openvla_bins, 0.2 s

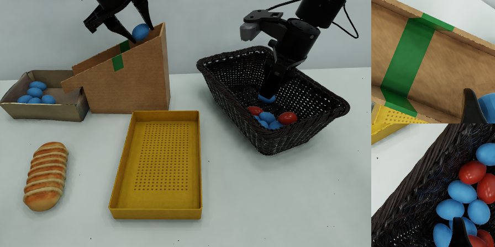R 165 -74 531, -23 71 67, 47 -52 71, 44. L -93 -189 550, 40 43 81, 80 -60 -7, 37. Camera 416, -2 -75 -66

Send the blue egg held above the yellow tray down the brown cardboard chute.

133 130 132 128 128 122 114 128 130 131 129 127 130 0
